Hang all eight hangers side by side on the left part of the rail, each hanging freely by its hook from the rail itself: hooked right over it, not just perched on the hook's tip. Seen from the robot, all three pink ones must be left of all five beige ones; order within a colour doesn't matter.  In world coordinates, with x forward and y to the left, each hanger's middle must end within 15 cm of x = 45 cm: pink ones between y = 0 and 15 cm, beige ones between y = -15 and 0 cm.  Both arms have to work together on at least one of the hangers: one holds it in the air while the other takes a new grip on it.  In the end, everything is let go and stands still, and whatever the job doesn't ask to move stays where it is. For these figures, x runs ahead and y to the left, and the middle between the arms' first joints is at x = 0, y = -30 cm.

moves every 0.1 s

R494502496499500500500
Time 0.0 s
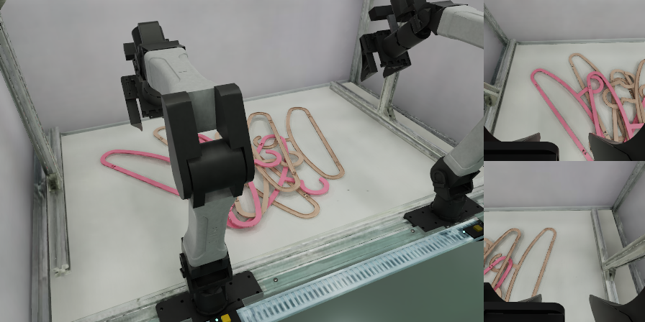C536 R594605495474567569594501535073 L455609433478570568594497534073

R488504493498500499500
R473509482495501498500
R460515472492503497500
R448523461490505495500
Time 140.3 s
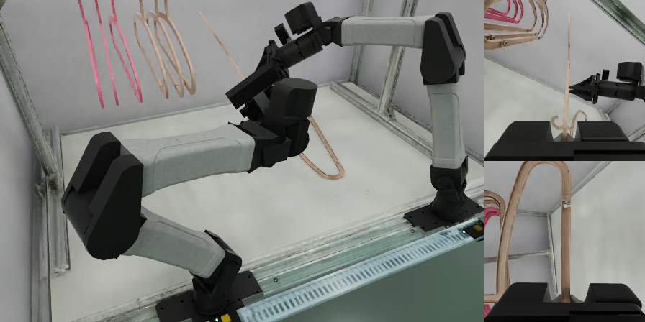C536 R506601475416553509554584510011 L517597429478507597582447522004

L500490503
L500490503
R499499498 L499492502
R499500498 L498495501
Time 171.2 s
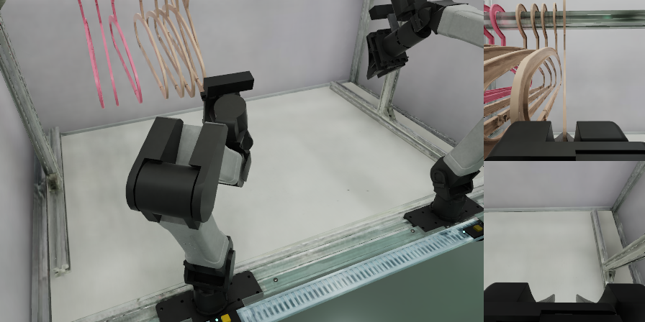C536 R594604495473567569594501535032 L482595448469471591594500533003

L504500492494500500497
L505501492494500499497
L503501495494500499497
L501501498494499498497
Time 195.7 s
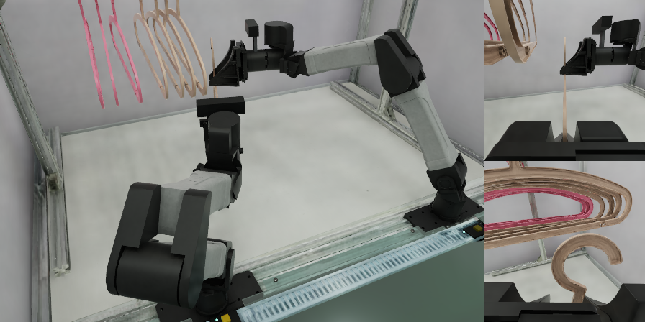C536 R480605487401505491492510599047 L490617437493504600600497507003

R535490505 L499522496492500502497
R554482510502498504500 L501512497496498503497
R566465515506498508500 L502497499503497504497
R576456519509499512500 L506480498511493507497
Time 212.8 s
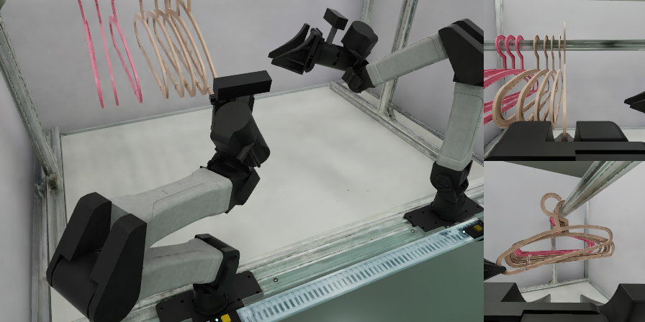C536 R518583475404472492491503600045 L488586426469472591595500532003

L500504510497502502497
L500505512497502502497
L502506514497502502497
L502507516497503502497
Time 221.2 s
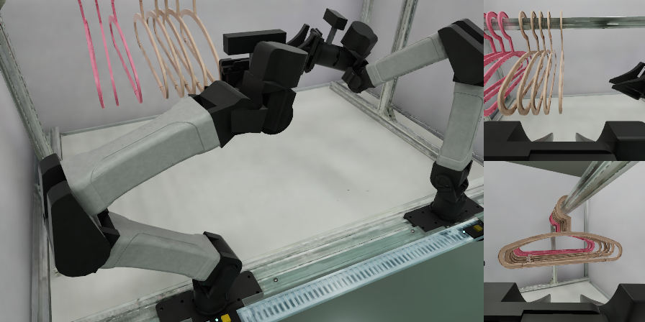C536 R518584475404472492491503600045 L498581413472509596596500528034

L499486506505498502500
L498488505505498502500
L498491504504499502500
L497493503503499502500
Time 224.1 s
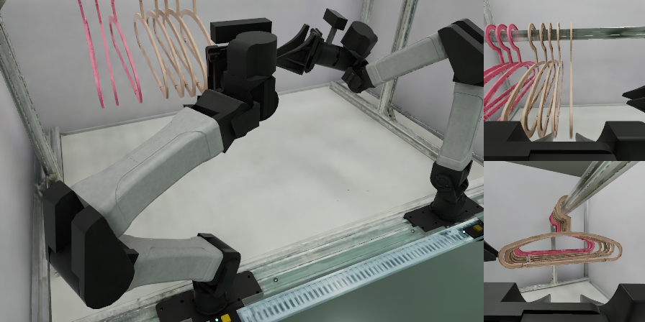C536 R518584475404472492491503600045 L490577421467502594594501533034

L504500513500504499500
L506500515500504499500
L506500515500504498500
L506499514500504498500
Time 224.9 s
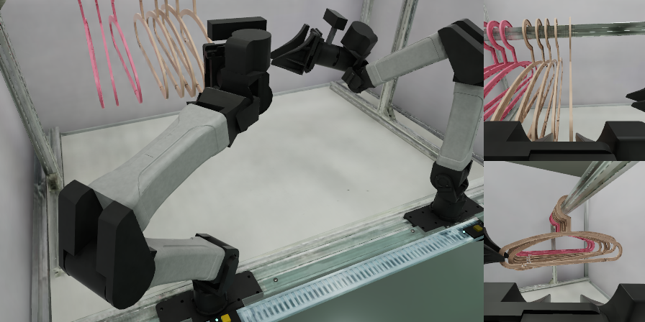C536 R518584475404472492491503600045 L489578426468503595595502532034

L507496505501503498500
L506497504501503498476
L506497504501502498476
L505497504501502498488
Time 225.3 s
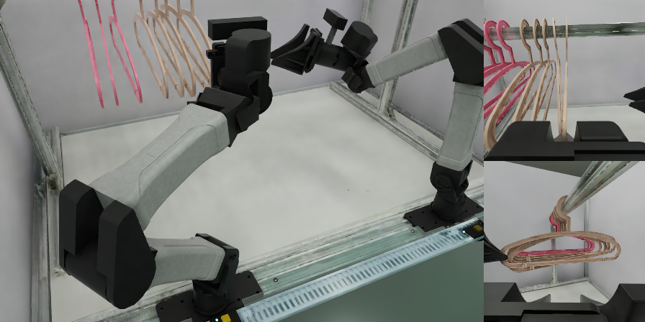C536 R518584475404472492491503600045 L489578427469503595595502531007

L504497503501502498506
L503496502501501498500
L501495500
L500495499
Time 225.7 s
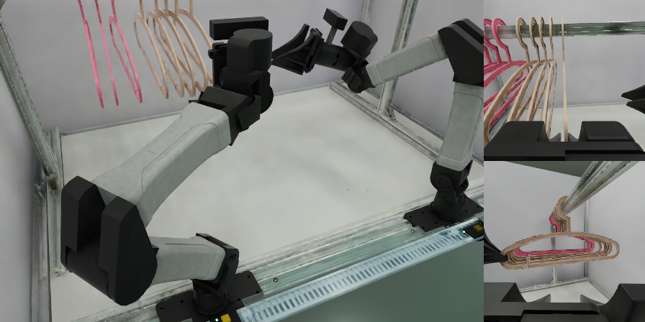C536 R518584475404472492491503600045 L490578427470504595595501530010

L500495499501500499490
L500497499501500499490
hold
hold
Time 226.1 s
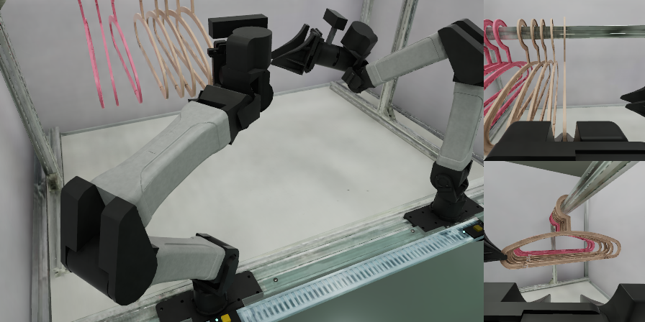C536 R518584475404472492491503600045 L491577427470503595595500530003

hold
hold
hold
hold
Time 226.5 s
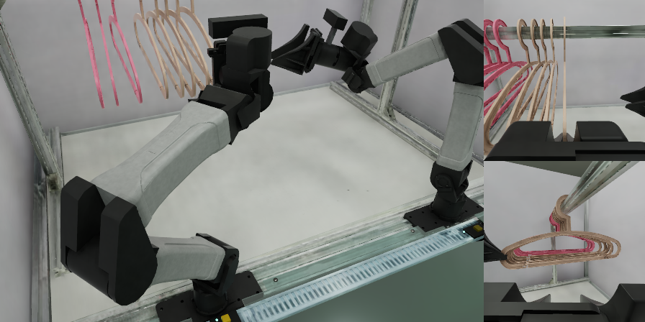C536 R518584475404472492491503600045 L491577427470503595595500530003

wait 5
L500499500
hold
L499497500
L499495500
L499495500
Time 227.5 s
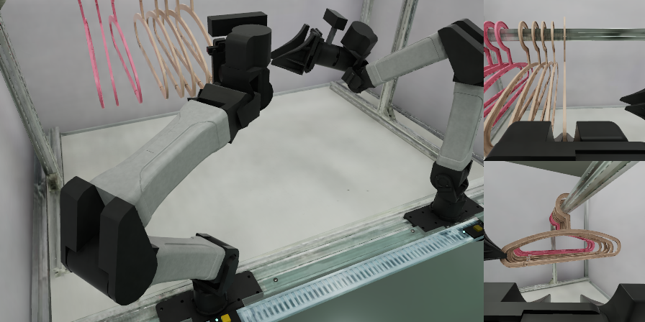C536 R518584475404472492491503600045 L491576427470502595595499530003

L499497499
L497500499
L495502498
L493502497
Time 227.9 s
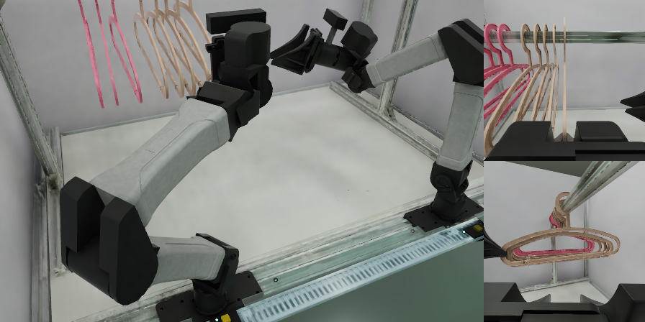C536 R518584475404472492491503600045 L490575427469502595595498531003

L493503498
L495504498497501502497
L497504498498502502497
L498504497
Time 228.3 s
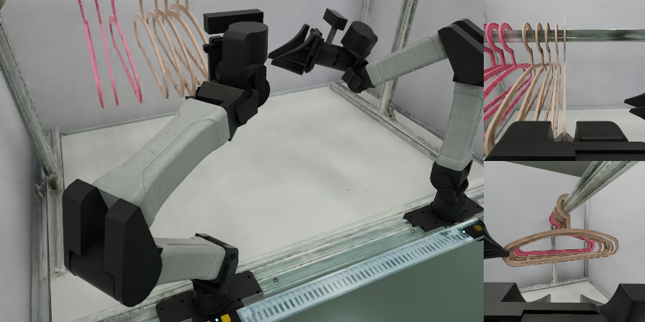C536 R518584475404472492491503600045 L489575428469503595595499531003

L499505497
L499508497
L499510498
L499511499
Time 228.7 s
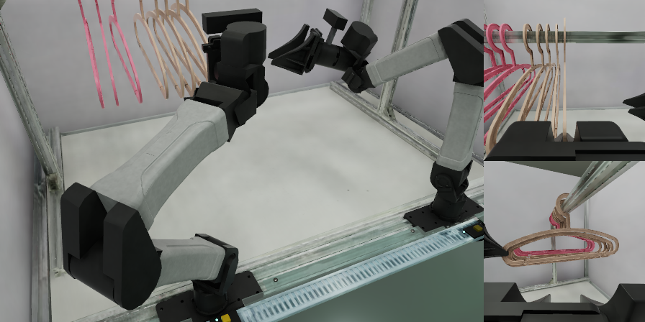C536 R518584475404472492491503600045 L488575427469502595595498531003

L499512499497501502497
L499513500497501502497
L499513500497501502497
L500513500497501502497
L500513500497501502497
L500512500497501502497
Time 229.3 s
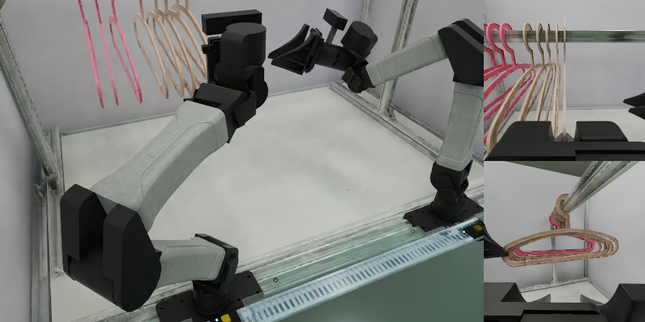C536 R518584475404472492491503600045 L488575427470502595595499530003

L500510500
L500507500
L500504499
L500503499
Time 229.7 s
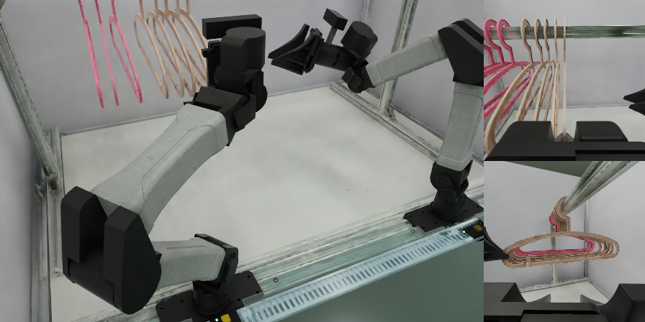C536 R518584475404472492491503600045 L488577427470503595595500530003

L500502500
L500502500
L500502500
L500502500
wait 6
L500502500499500500509
hold
hold
hold
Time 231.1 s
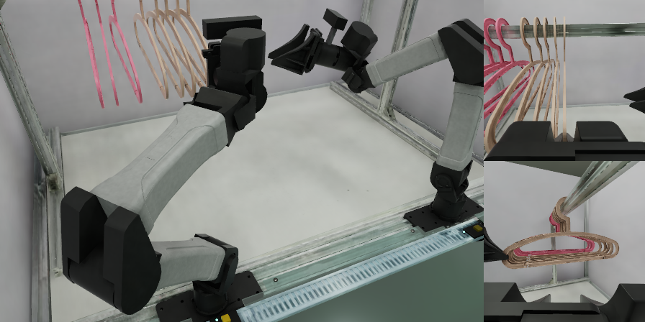C536 R518584475404472492491503600045 L488578427470504595595501530003

hold
L500500500500500500514
L500500500500500500513
L500499500501500500507
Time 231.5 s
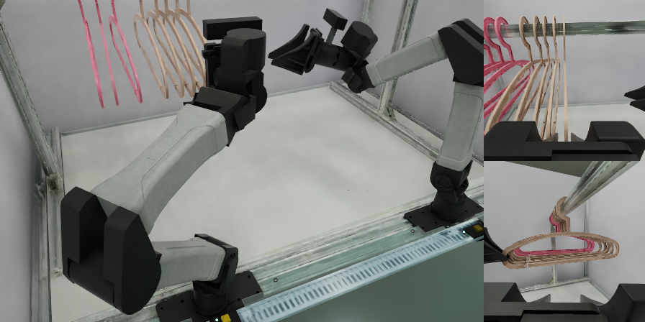C536 R518584475404472492491503600045 L488578427470505595595501530017

L500498500
L500497501
L500497501
L500497500
L500497500
L500497500
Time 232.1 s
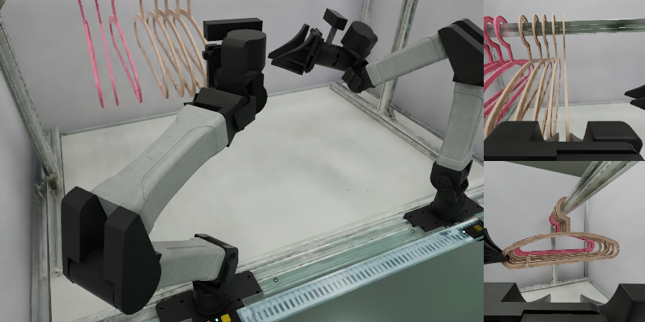C536 R518584475404472492491503600045 L488579427470505595595502530016

L501496498
L502496495
L503497491
L504498488
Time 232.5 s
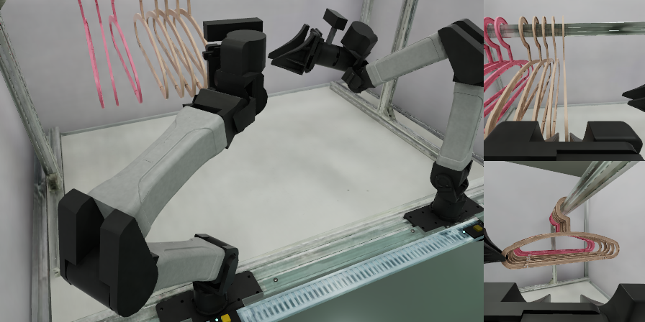C536 R518584475404472492491503600045 L489578426472504596596500528016

L503500486
L501502485500497500500
L500504484499496500500
L500506483498496501500
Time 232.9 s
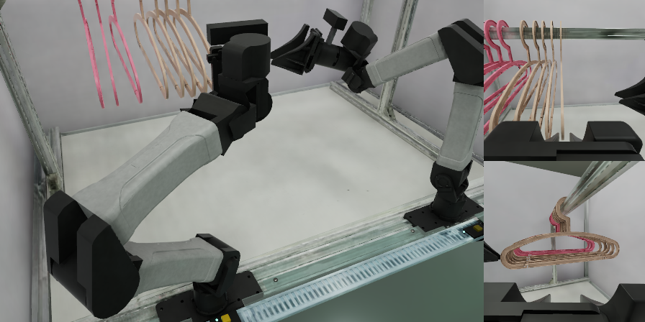C536 R518584475404472492491503600045 L492577422474502597597498526016

L500510481496495501513
L500515479494495501513
L500518478492495501518
L499518478492494500509
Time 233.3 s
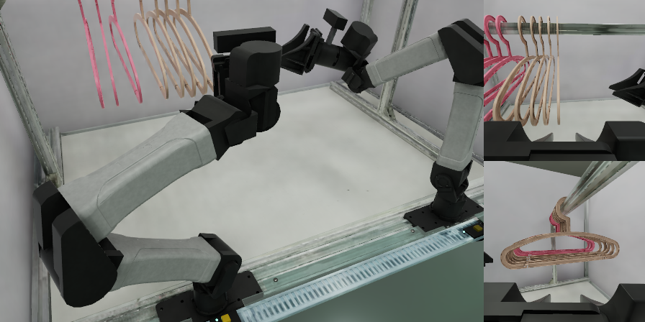C536 R518584475404472492491503600045 L496581417476506597597499525038

L495513482494494500506
L492505485497494500500
L491500491498494500500
L493497493499495500500
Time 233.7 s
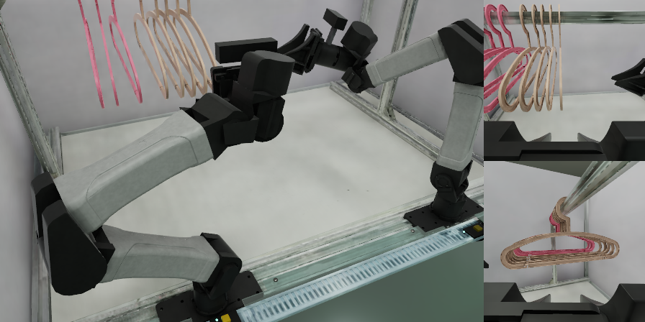C536 R518584475404472492491503600045 L495585413473510596596499527040

L494495496500496500500
L496494496
L497494497
L497494497
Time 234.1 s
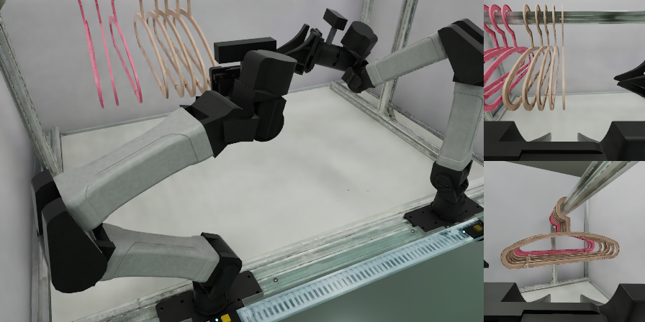C536 R518584475404472492491503600045 L495584412471510595596499529040

L497495498
L498497499
hold
hold
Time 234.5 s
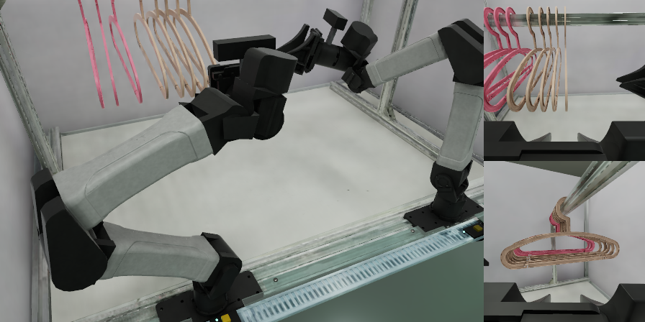C536 R518584475404472492491503600045 L494583412470510595595499530040

hold
hold
hold
hold
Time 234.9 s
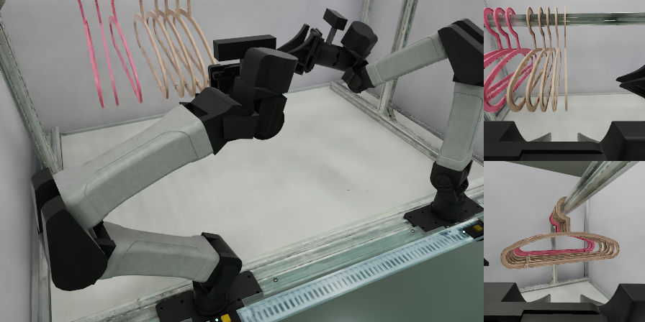C536 R518584475404472492491503600045 L494583412470510595595500530040

hold
hold
hold
hold
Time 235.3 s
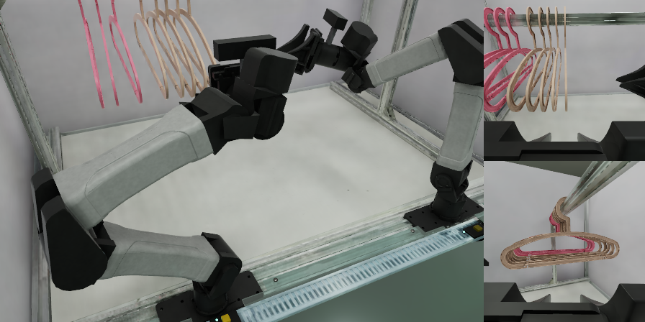C536 R518584475404472492491503600045 L494583412470510595595500530040

hold
hold
hold
hold
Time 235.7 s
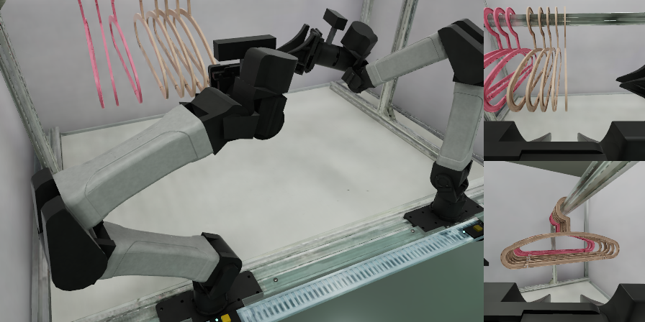C536 R518584475404472492491503600045 L494583412470510595595500530040

done
